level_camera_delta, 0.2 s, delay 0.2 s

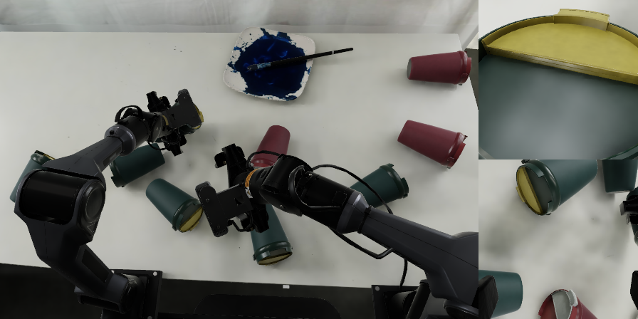R -70 640 205, -45 86 26, -34 -43 84, 100. L -239 778 437, 3 87 49, 36 45 -82, 78. Camera 843, -8 92 39, 100 8 0

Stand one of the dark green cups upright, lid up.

R500500500 L476478514533446452482
